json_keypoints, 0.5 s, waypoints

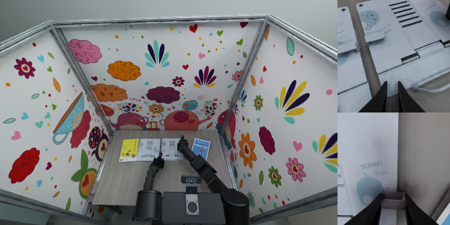R 536 3 26, 15 0 -99, 0 -100 0, 34. L 445 192 16, 73 -28 -62, -37 -93 -2, 15. Camera -127 73 1254, 68 4 -73, 3 -100 -3
{"right": {"points": [518.4, 3.5, 144.4, 536.3, 29.9, 25.6, 536.5, -23.8, 25.9]}, "left": {"points": [357.3, 226.5, 90.1, 438.6, 176.1, 15.6, 451.8, 208.9, 16.2]}}

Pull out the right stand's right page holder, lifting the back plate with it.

{"right": {"points": [489.8, -18.7, 147.1, 532.1, -9.5, 34.7, 532.0, -29.5, 34.9]}, "left": {"points": [355.2, 227.9, 84.7, 434.5, 177.4, 7.9, 448.1, 211.2, 8.3]}}
